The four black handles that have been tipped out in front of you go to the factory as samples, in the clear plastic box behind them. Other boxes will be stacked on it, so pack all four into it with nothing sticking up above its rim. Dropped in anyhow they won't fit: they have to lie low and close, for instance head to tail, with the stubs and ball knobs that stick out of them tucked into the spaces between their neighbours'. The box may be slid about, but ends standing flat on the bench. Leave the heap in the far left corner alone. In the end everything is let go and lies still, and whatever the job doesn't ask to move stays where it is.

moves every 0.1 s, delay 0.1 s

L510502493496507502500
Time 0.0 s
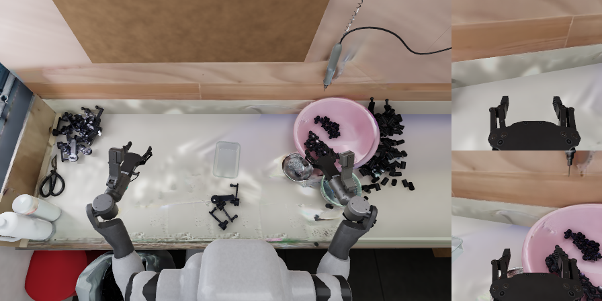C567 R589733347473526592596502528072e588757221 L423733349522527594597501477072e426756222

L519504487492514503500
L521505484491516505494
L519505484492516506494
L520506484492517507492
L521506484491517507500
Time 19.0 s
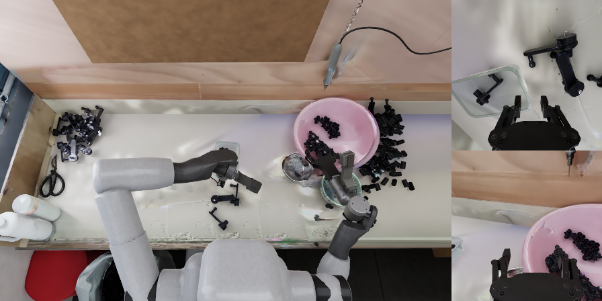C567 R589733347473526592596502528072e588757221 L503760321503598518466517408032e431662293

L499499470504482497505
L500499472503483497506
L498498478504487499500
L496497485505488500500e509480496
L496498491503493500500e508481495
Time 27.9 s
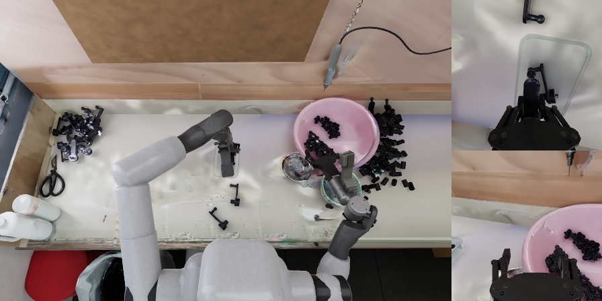C567 R589733347473526592596502528072e588757221 L511759350519598505402519497023e443667297

L497520499503499500490
L497517499
L498515499
L498514499e495512502
L499511500501500500490e495510502
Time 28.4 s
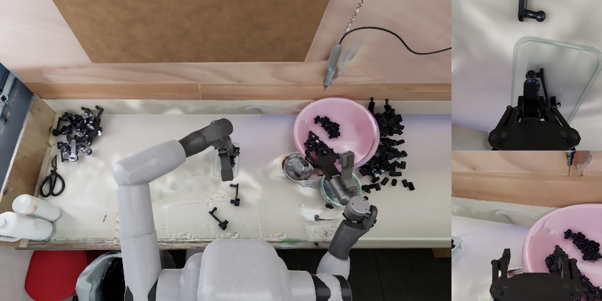C567 R589733347473526592596502528072e588757221 L511768350519598509402520498023e443670298

L500506500
L499505500
L498507500
L498508500
L498506500
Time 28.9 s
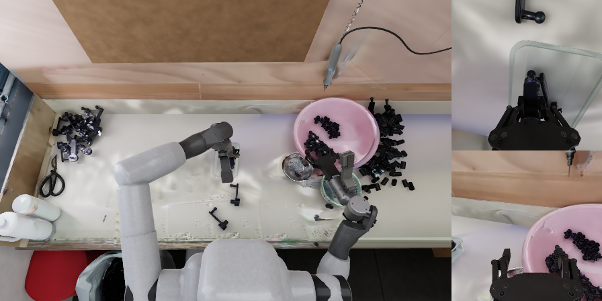C567 R589733347473526592596502528072e588757221 L511772350520598509402520499023e442673299

L497503501500499500514
L495501501500499500511
L495501500500500500509
L496501500
L497501500
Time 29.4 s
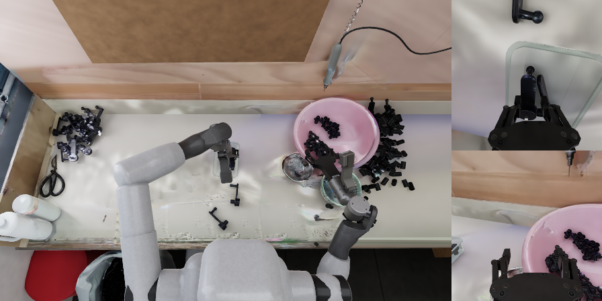C567 R589733347473526592596502528072e588757221 L510772350520597509402521498033e441673299

L497501500
L497501501
L498501500
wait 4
L498489499
L495478498
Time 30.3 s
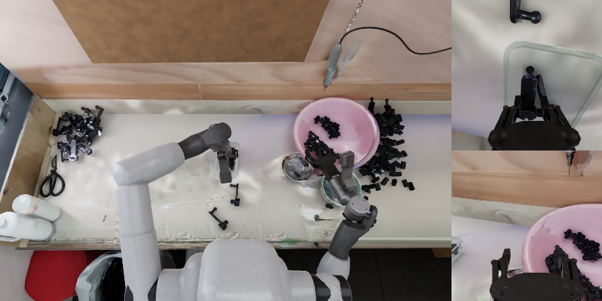C567 R589733347473526592596502528072e588757221 L509772350520598509402520498033e442672298

L495466499499500503500
L496460499497500507500
L501462501495500512500
L503468502494501516500e543493502
L505482503497501510500
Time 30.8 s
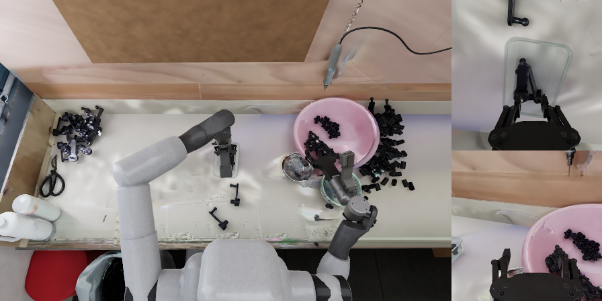C567 R589733347473526592596502528072e588757221 L505756348502600500400502496033e446666297

L506493504
L502499501
L502500499
L502500499
L502500499
L502500499
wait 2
L505503486499502500500
L509506472498504501500
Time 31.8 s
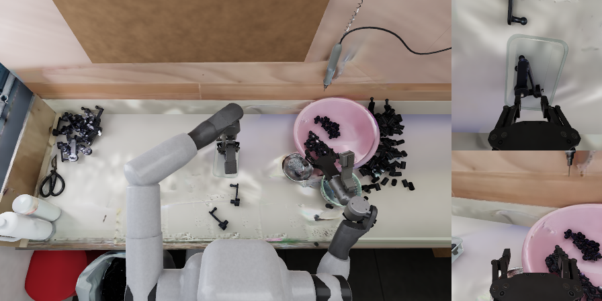C567 R589733347473526592596502528072e588757221 L507755347500600500400500497033e451665297

L511506465497506501500
L506502478498504500500
L506503478499503500494
L508504472499504500494e503487495
L510505467498505501495e505488495
